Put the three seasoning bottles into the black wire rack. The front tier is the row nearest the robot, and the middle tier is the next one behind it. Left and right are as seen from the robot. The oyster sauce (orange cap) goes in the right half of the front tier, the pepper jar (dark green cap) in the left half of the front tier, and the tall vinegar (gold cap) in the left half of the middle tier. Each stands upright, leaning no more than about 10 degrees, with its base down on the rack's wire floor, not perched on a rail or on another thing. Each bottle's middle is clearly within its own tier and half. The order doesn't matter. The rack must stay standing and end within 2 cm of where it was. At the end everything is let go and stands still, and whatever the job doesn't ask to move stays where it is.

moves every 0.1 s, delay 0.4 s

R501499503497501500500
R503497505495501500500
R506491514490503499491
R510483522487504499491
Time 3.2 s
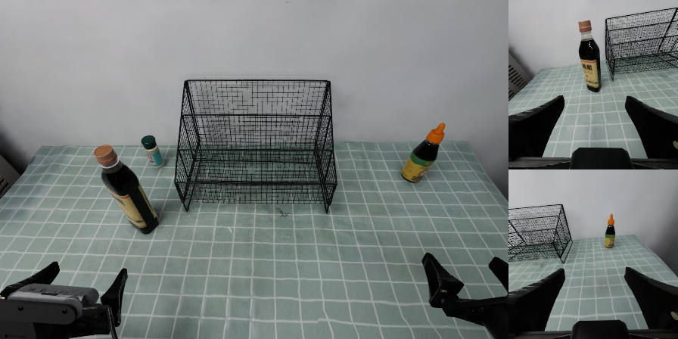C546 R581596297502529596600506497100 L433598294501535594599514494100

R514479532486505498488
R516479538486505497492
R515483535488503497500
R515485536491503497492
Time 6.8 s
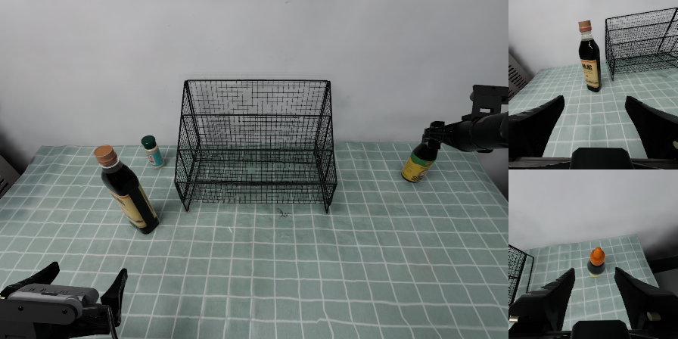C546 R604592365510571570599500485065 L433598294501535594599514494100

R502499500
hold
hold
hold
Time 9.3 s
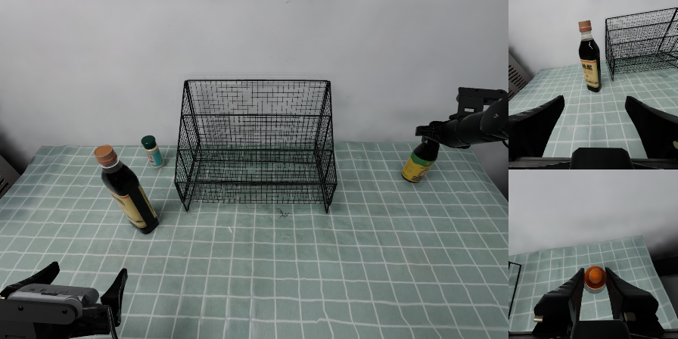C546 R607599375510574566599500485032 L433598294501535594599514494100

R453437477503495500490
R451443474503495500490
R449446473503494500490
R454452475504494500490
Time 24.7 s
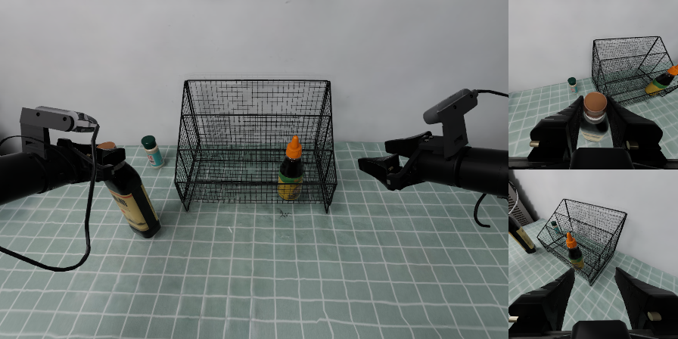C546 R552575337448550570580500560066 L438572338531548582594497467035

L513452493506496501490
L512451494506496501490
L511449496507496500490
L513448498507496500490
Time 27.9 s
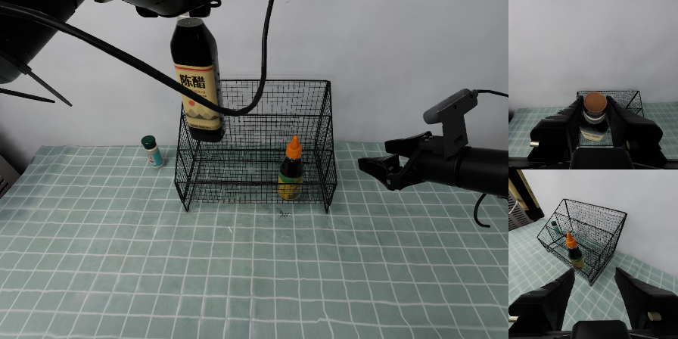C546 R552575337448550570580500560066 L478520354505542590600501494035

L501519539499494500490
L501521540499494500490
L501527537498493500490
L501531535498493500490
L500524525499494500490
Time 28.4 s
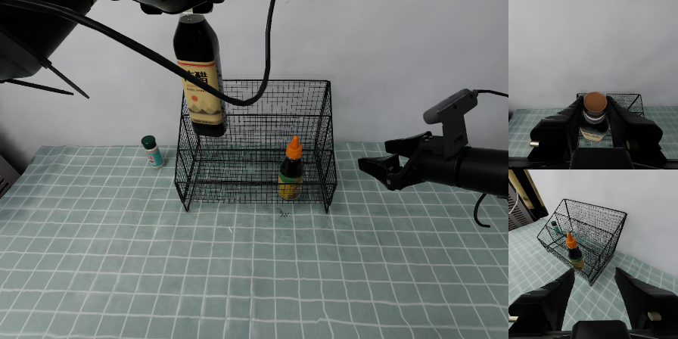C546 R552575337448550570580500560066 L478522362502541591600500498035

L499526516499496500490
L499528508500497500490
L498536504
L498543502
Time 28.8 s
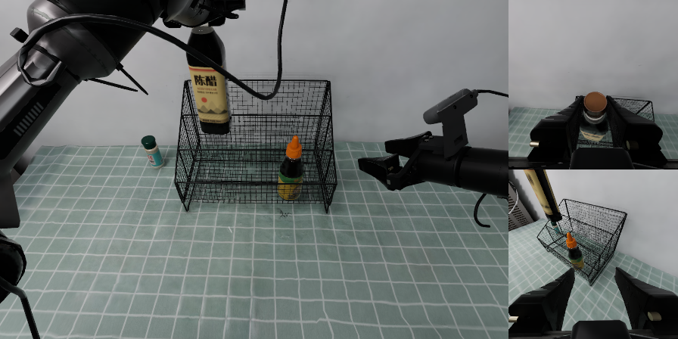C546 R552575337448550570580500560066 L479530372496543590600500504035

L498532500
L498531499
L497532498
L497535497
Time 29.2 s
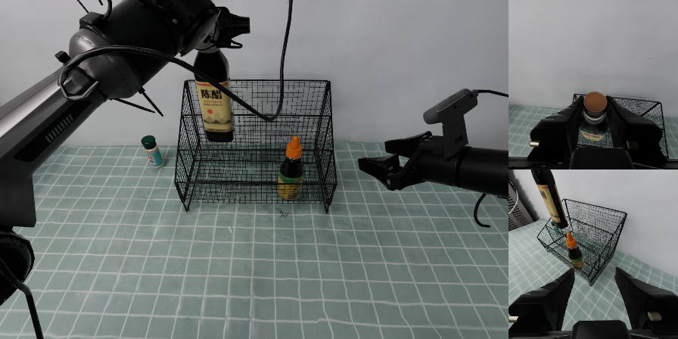C546 R552575337448550570580500560066 L479541374495543590600500506035

L496528498
L496525498
L495521498
L494520498
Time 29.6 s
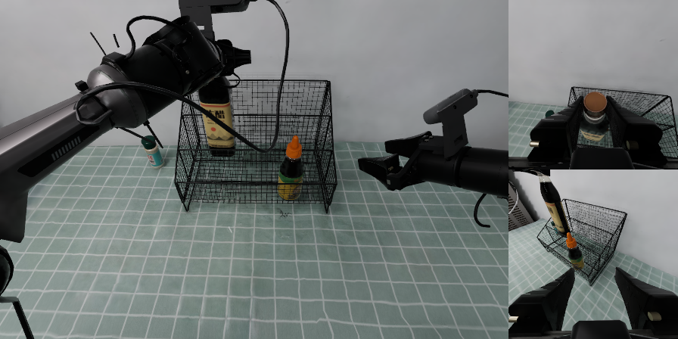C546 R552575337448550570580500560066 L479552374495542591600499505035

L493518497499497501490
L492516497498497501490
L492513497498497502490
L492512498499497502490
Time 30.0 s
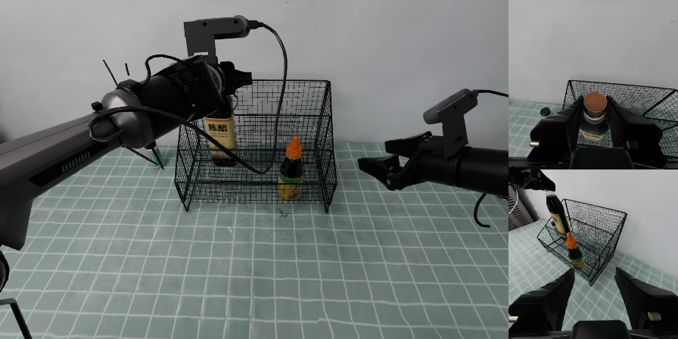C546 R552575337448550570580500560066 L480560374496542591600499505035

L492512498499496502490
L491513498499496502490
L491513498498496502490
L491512498498496503490
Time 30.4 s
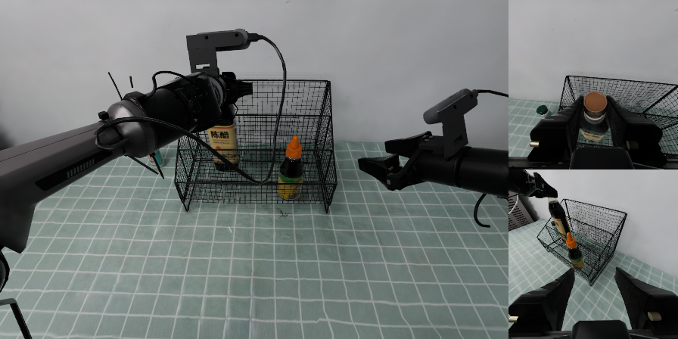C546 R552575337448550570580500560066 L480563374497542591600498504035

L491510498498496503490
L491508498498496503490
L491508498498496503490
L491508498498496503490
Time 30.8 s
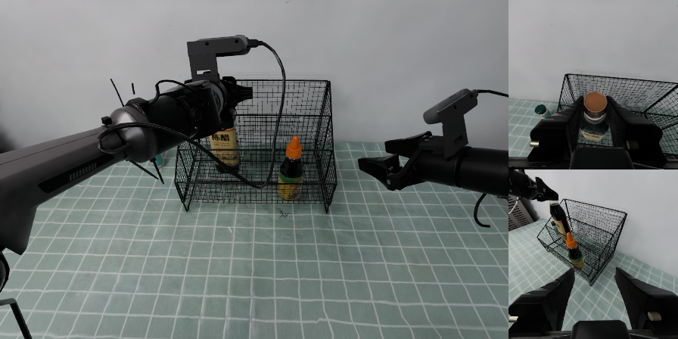C546 R552575337448550570580500560066 L480565374498541591600497504035

L491508498498496503490
L491507498498496502490
L492505499499496502490
L495503499499497501490
L498501500
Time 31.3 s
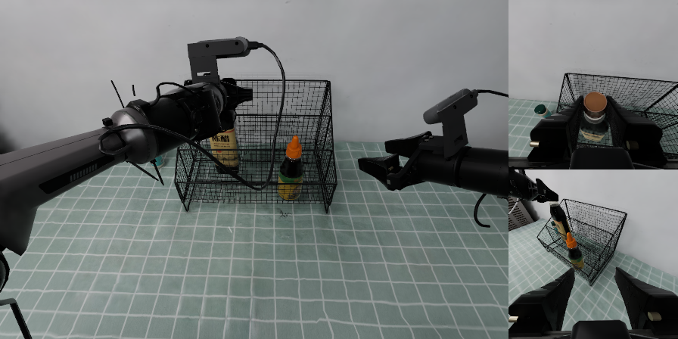C546 R552575337448550570580500560066 L480566373497542591600498504035

hold
hold
hold
hold
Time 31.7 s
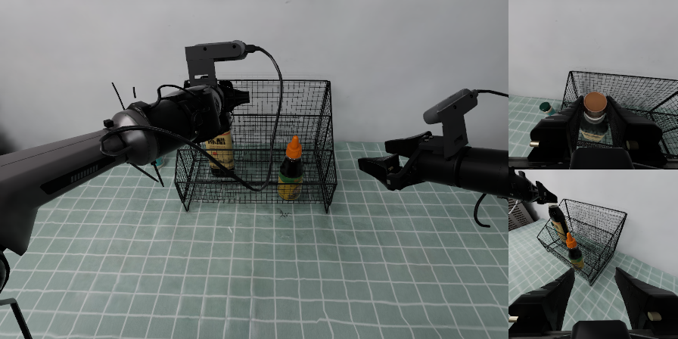C546 R552575337448550570580500560066 L478567373493543590600500508035

L501499500500501500522
L501499500500500500522
L500499500500500500519
L499509499
L499515499497500501500
L499515499497500501500
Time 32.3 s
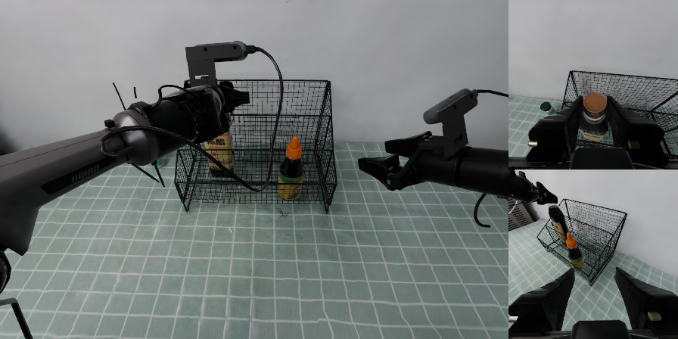C546 R552575337448550570580500560066 L478563374494540591600499507054

L499513499497500501500
L499504493
L500495487
L497487479496501499500
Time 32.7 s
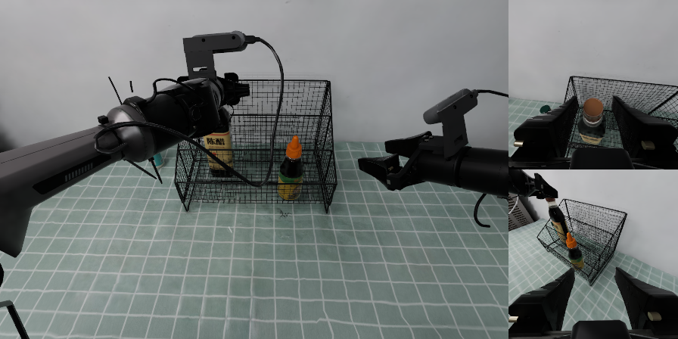C546 R552575337448550570580500560066 L478563373494540591600499507056

L494481473494502498500
L483486471491502498500
L475495472489502498500
L467508479487501499500
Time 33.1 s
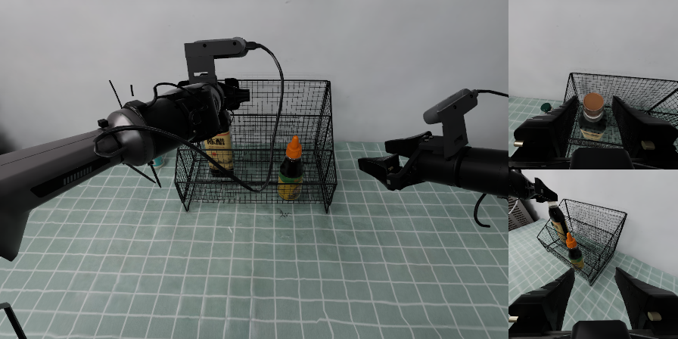C546 R552575337448550570580500560066 L479562370496542590600500505056

L459517488487499499500
L465517493489499499500
L468520499490499499506
L470521504491499499506
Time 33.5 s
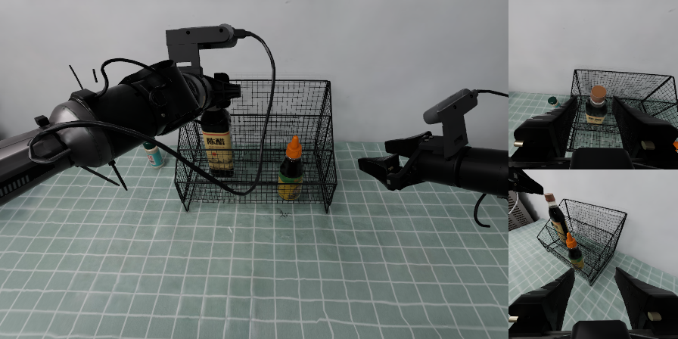C546 R552575337448550570580500560066 L473560362498551586600499502056

L468524507491499500500
L478518505494499499500
L480523508493499499505
L478527512493499499505
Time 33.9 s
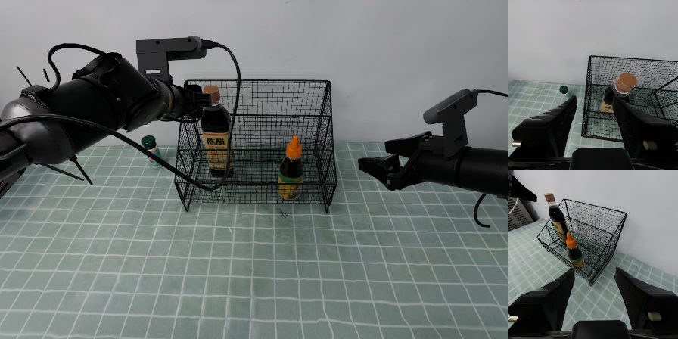C546 R552575337448550570580500560066 L461566361496562579600500505061

L473532515492499499500
L481523512494500499500
L482522513495500499500
L480523516495500498500
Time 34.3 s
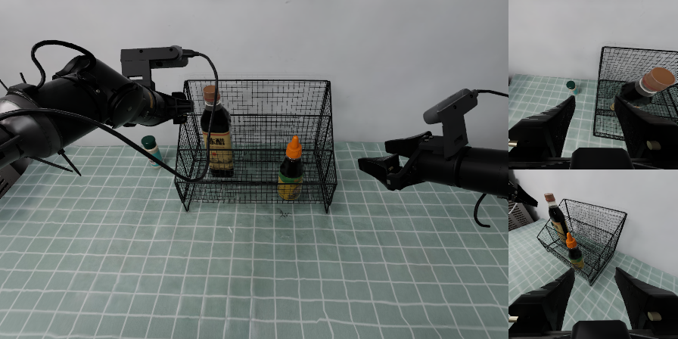C546 R552575337448550570580500560066 L451574363494569572600502507065

L476526520495499498500
L482517516497499498500
L484517517497499498507
L482520520497500498507
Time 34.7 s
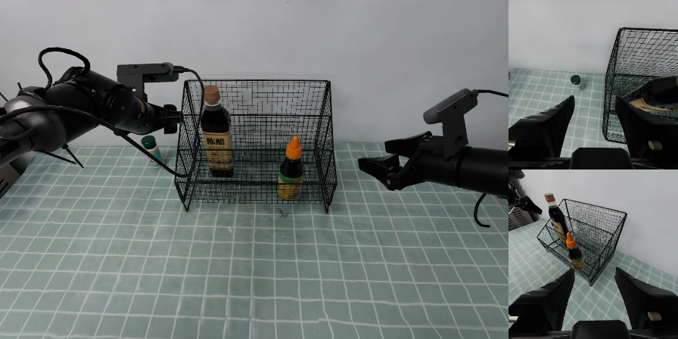C546 R552575337448550570580500560066 L445582365493574567600503507065

L479523522497500498500
L483518517498500498500
L486515516499500498500
L489511516500500497500
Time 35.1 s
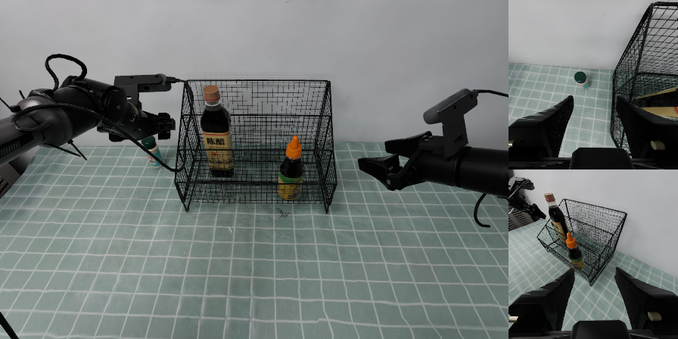C546 R552575337448550570580500560066 L439590370493578562600503507072

L490510516500500497500
L491509514
L492507512500499498500
L493504511
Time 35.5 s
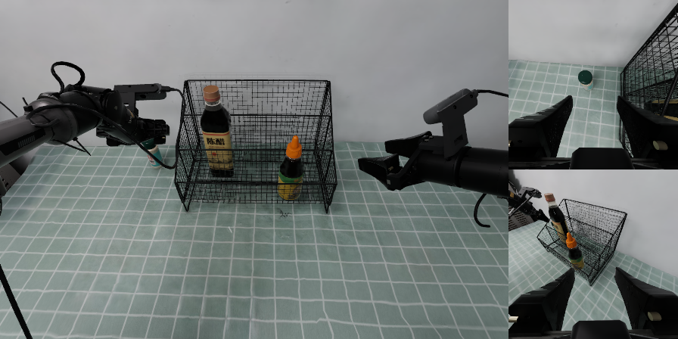C546 R552575337448550570580500560066 L433599374494582558600502506072

L494503510
L494503509
L494504508500500498500
L494504509
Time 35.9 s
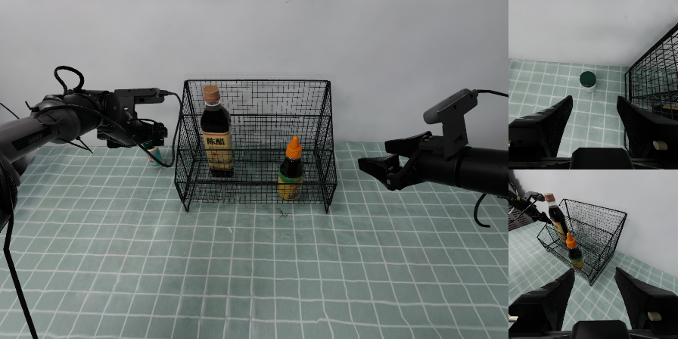C546 R552575337448550570580500560066 L431602376495582556600502506072

L496501508
L498499505
L498498504
L498497504
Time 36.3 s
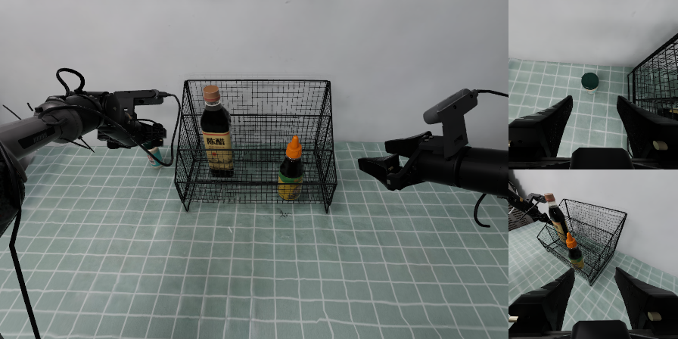C546 R552575337448550570580500560066 L430604378496583556600502505072

L498497504
L498497504
L499498502
hold
hold
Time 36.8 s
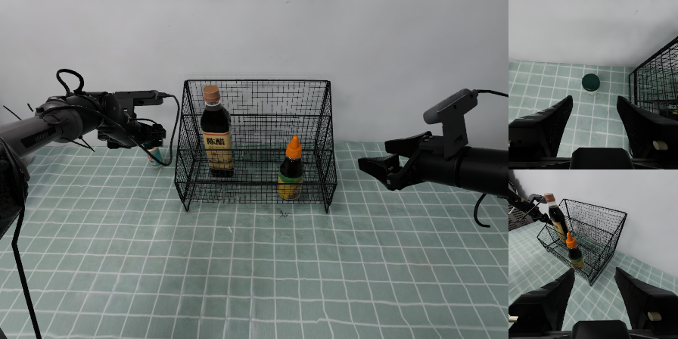C546 R552575337448550570580500560066 L429604378496583556600501505072

hold
L497504506
L495509511
L494518519
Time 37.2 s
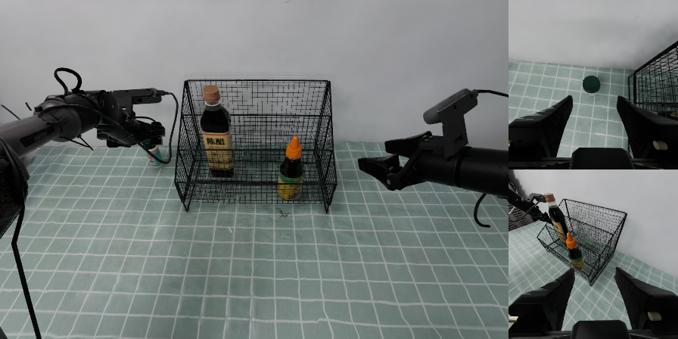C546 R552575337448550570580500560066 L429604379497583556600500506072

L494524525
L496522524
L498517520
L499508512
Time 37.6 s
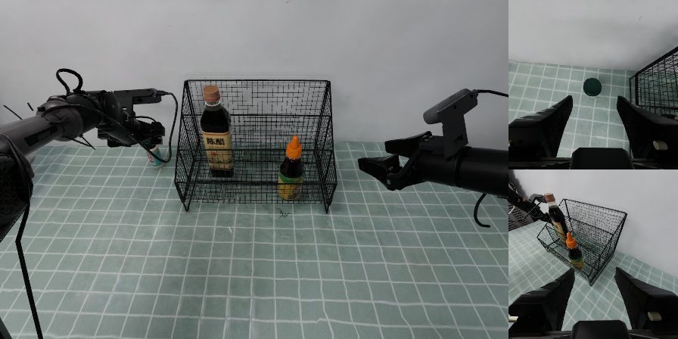C546 R552575337448550570580500560066 L428608383497583556600500506072

L500502508
L500499505502499500460
L500498503502499500460
L500498502502500501460
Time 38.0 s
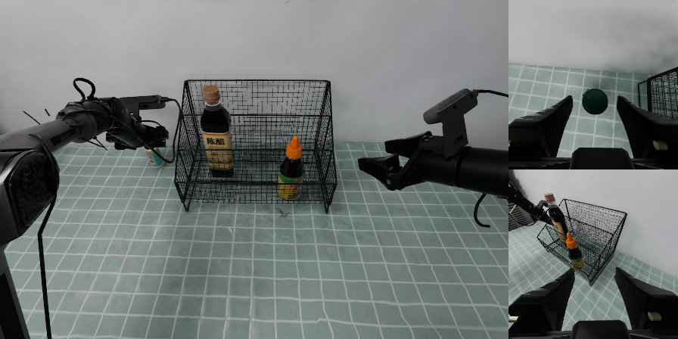C546 R552575337448550570580500560066 L427614388497584555600500506072

L500498502502500501460
L500498501501500501460
L501499501501500500460
L501491499
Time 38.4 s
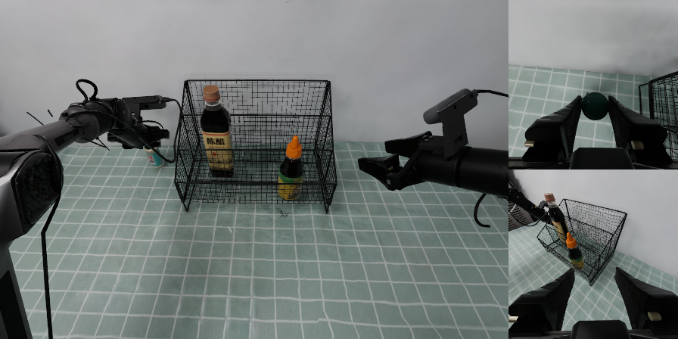C546 R552575337448550570580500560066 L427614389497583555600500506041

L501482498501499500490
L504465491
L506448485501499499490
L510437477
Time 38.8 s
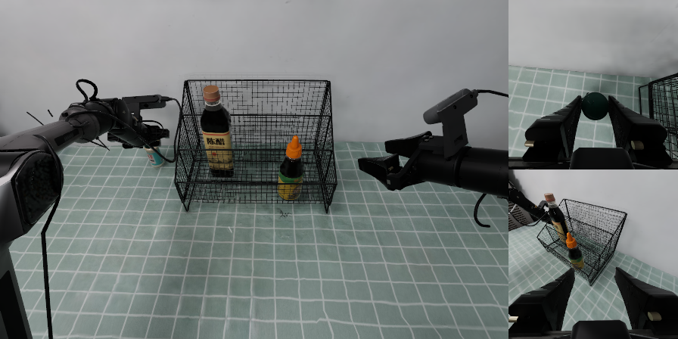C546 R552575337448550570580500560066 L427614389497583556600500507041

L515434472500500500490
L520438466
L524442462
L527446458499501501490
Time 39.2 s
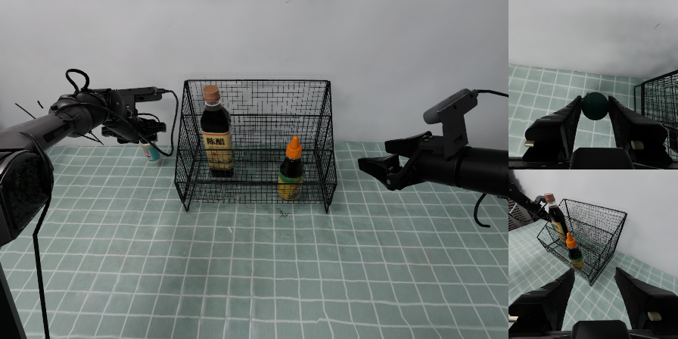C546 R552575337448550570580500560066 L427603386496582557600499509041

L528452455
L528463456498502501490
L527472460498502501490
L525478464498502501490
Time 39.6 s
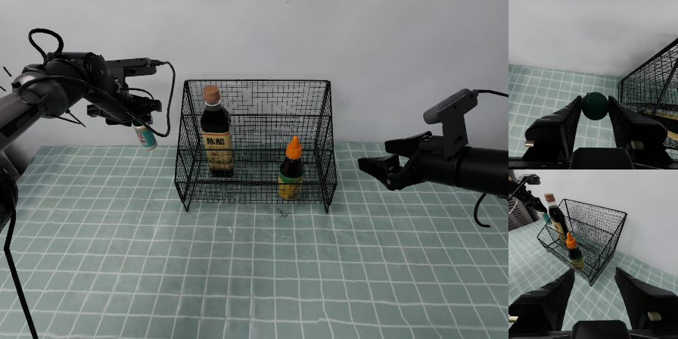C546 R552575337448550570580500560066 L435580374496581558600499509041

L528484466498503501490
L531487466498503501490
L530491469498503501490
L532498472498503500490
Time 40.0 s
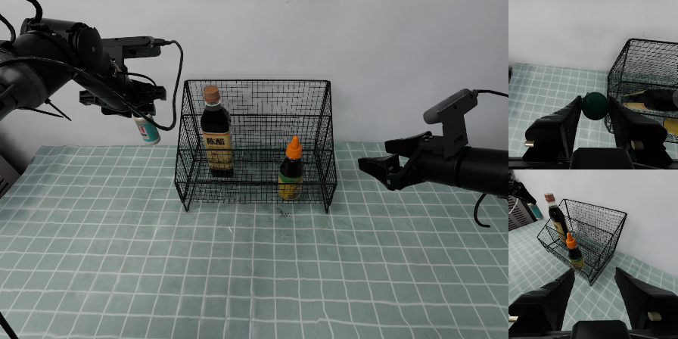C546 R552575337448550570580500560066 L444570363497582558600499506041

L532504476498503500490
L530508478
L520506485
L516505489500501501490
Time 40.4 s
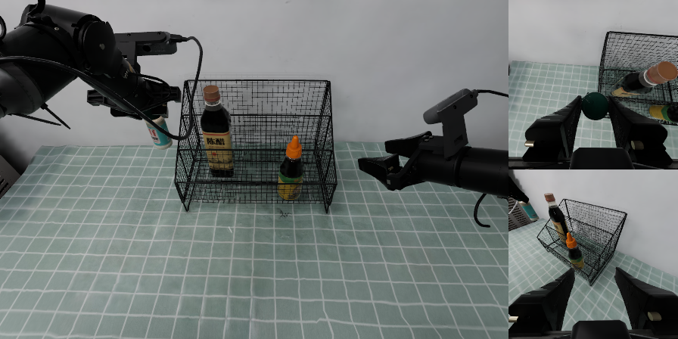C546 R552575337448550570580500560066 L453567356499582558600499503041

L514504492
L515505492501502501490
L513504493
L511503494
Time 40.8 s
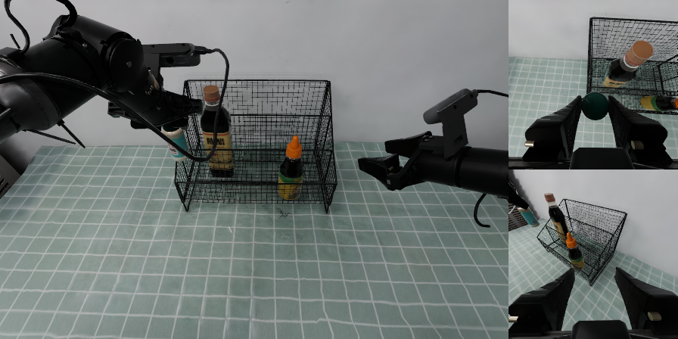C546 R552575337448550570580500560066 L462571350500583556600500501041

L509501495
L508501496501502500490
L508501496
L508501496
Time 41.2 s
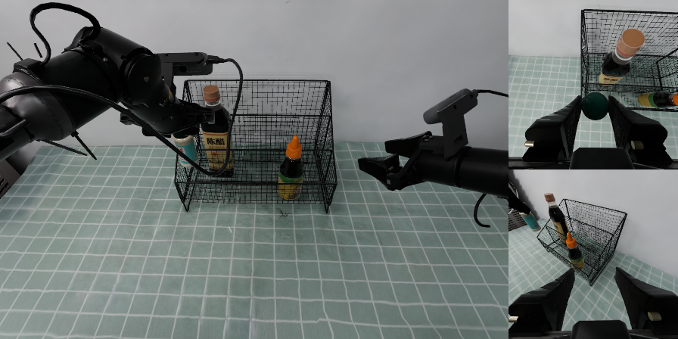C546 R552575337448550570580500560066 L467573349500583556600500500041

L507501496
L504500497
L501499497
L500499498
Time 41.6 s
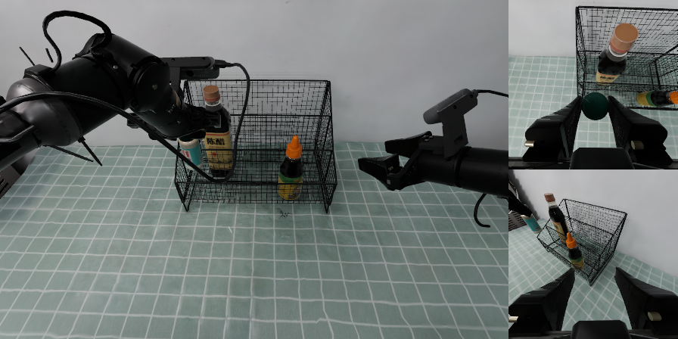C546 R552575337448550570580500560066 L469574348501583556600500499041

L500499498
L500498498
L500498499
hold
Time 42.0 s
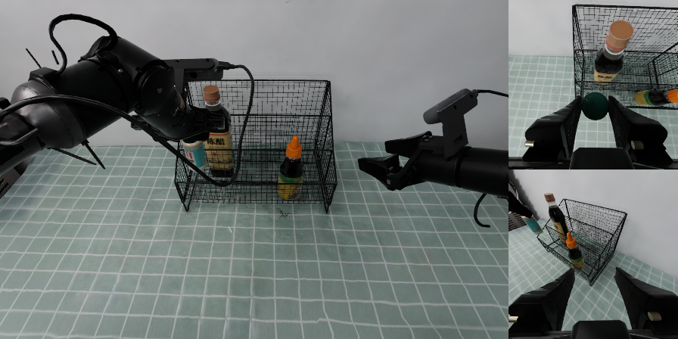C546 R552575337448550570580500560066 L470574348501583556600500499041

hold
hold
hold
L507501504
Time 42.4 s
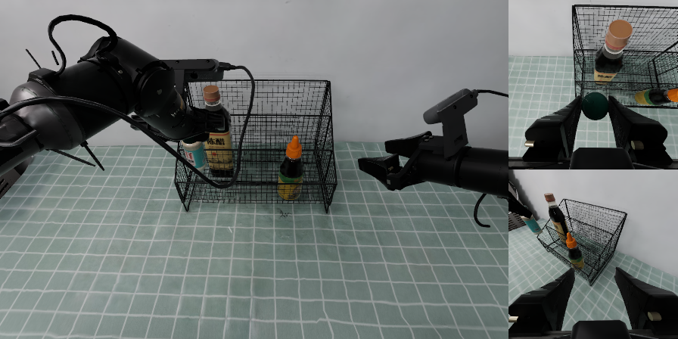C546 R552575337448550570580500560066 L470574348501583556600500498041

L514502509500501500490
L521507515499502500490
L524513519
L518524515
L512531510499501500490
L506538507
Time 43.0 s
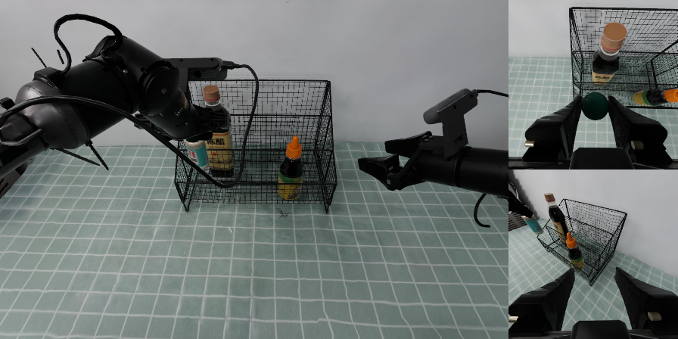C546 R552575337448550570580500560066 L474574350502582557600500496041

L503544504
L501544503
L501530502
L501525502
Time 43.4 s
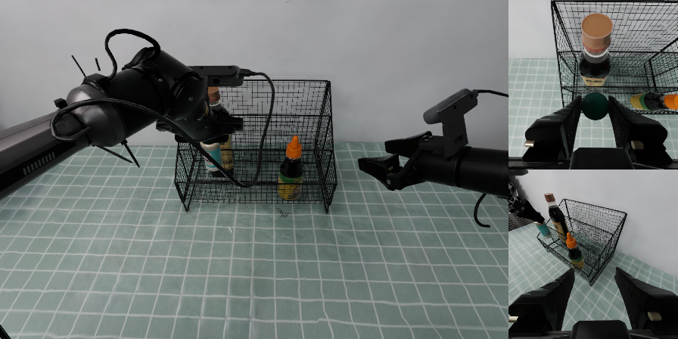C546 R552575337448550570580500560066 L478583353503582557600500495041

L501522502
L501524502
L501524502
L501520501
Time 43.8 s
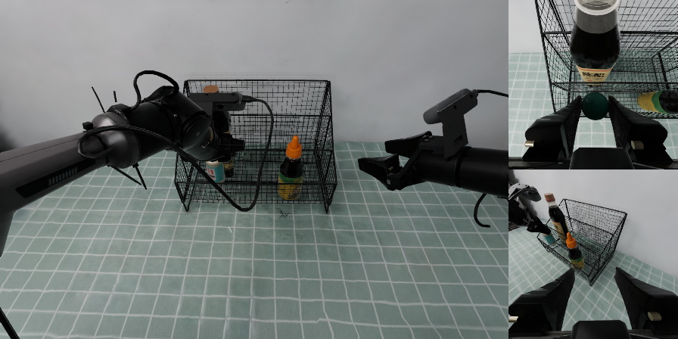C546 R552575337448550570580500560066 L477592353503582556600500495041

L501517501
L501516501
L500516501
L500516500
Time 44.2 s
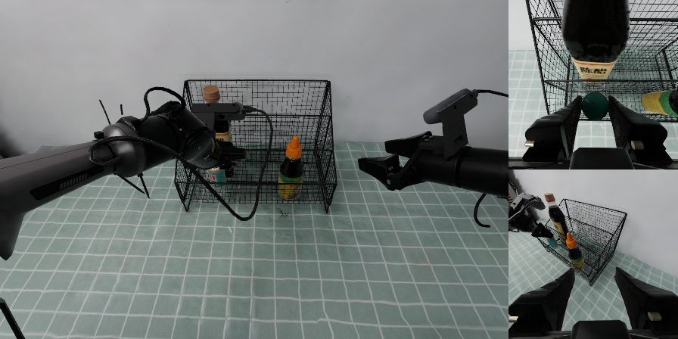C546 R552575337448550570580500560066 L478597353503582557600500495041

L500515500
L500512500
L500509500
L500507500
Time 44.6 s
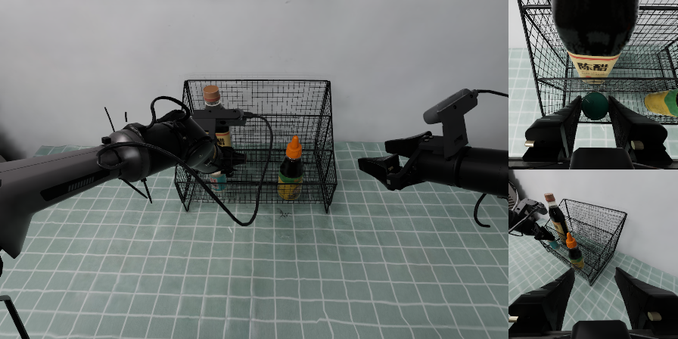C546 R552575337448550570580500560066 L478601353503582557600500495041

L500507500
L500506500
L500504500
hold
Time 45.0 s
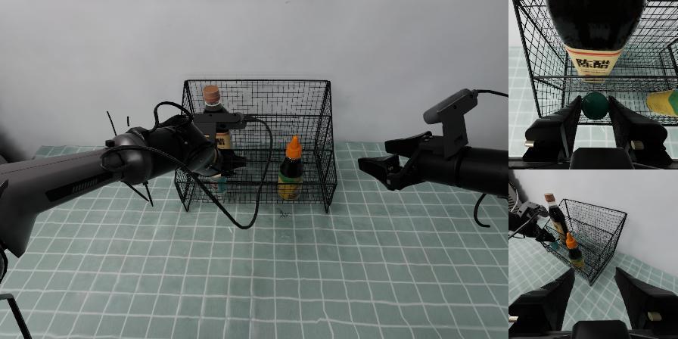C546 R552575337448550570580500560066 L478602353503582557600500495041

hold
hold
hold
L500500500500500500520
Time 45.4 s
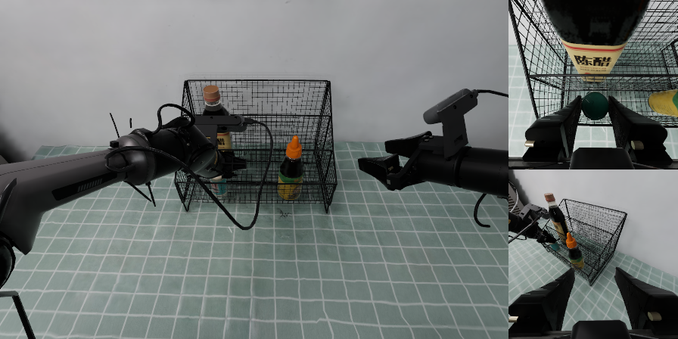C546 R552575337448550570580500560066 L478603353503583556600500495041

L500500500500500500520
L500500500500500500517
hold
hold
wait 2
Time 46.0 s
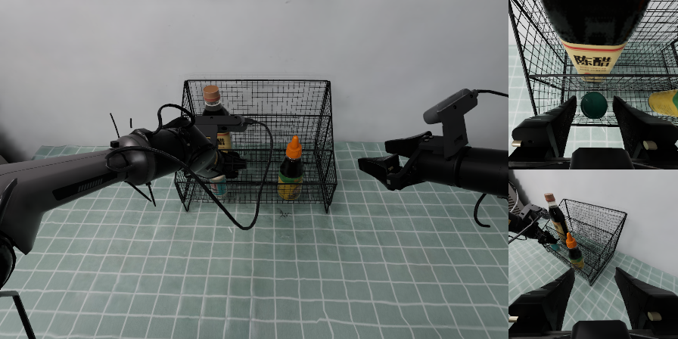C546 R552575337448550570580500560066 L478603353503583556600500495060

L499493493
L499487485
L497473470500500500510
L496462458500499500510
L495457454500499500521
L494459454499499500516
L494474469499499500508
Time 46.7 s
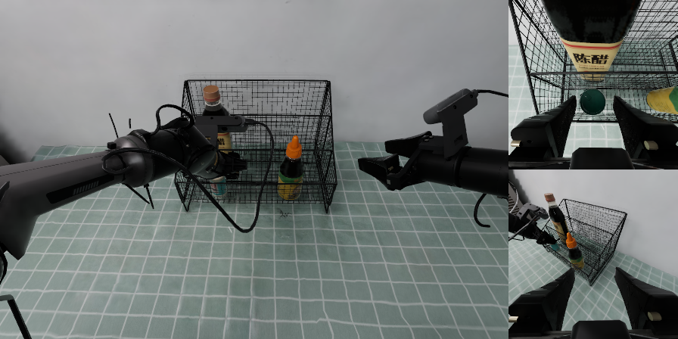C546 R552575337448550570580500560066 L478600350503582556600500494064

L495488482
L497498492498498500500
L498500495
L498500495
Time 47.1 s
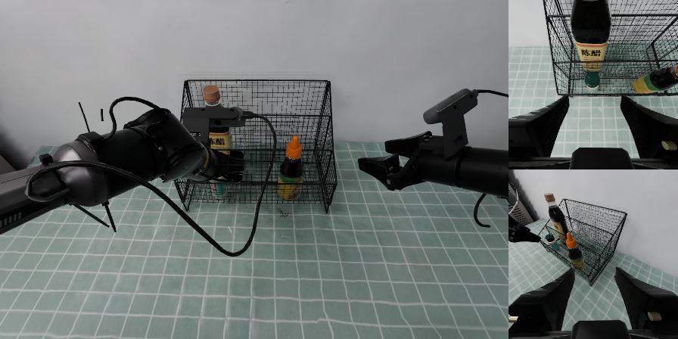C546 R552575337448550570580500560066 L477586337503581558600500493084

L498499497
L499499498
hold
hold
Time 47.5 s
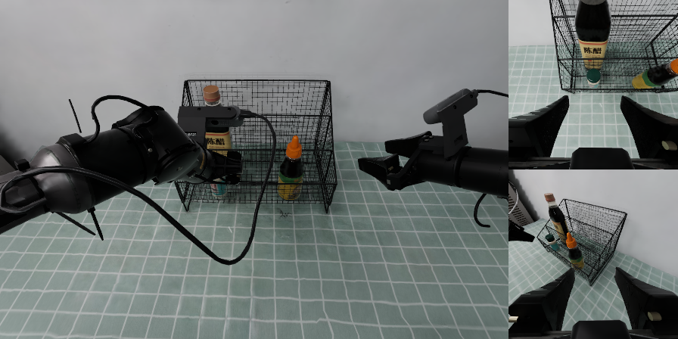C546 R552575337448550570580500560066 L477586336502582557600501495084

hold
hold
hold
hold
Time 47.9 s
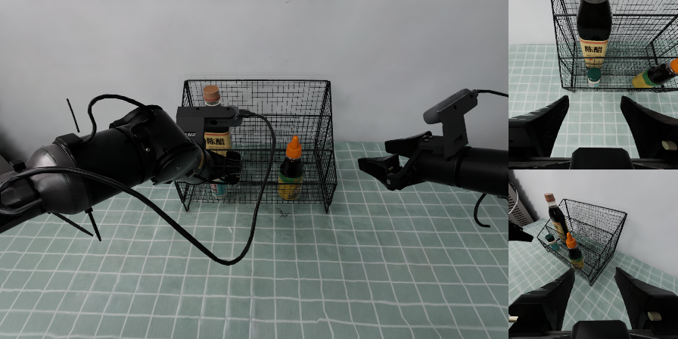C546 R552575337448550570580500560066 L477586335502582557600500495084

hold
hold
hold
hold
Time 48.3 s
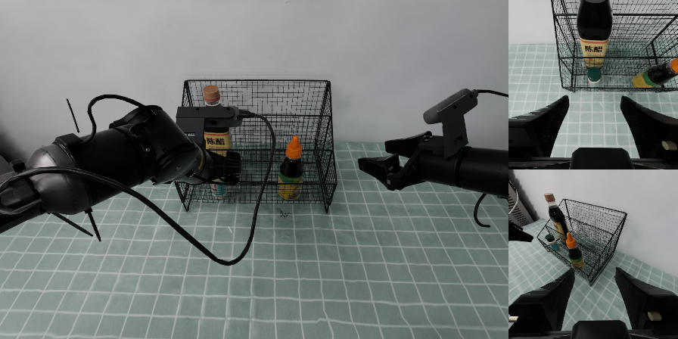C546 R552575337448550570580500560066 L477586335502582557600500495084

hold
hold
hold
hold
